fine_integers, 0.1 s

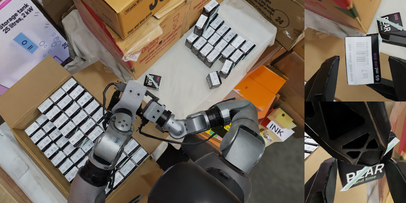R 303 -101 154, 100 4 4, 3 -99 13, 43. L 300 -91 188, 38 -56 -74, -92 -29 -26, 49. Camera 155 -19 854, 12 -15 -98, -78 -63 0
30308,-10141,15386,21233,1847,22130,4350,30027,-9130,18769,21317,-17337,10236,4859

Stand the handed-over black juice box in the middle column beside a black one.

30309,-10152,15397,21201,1864,22131,3346,30065,-9080,18718,21318,-17354,10250,4549
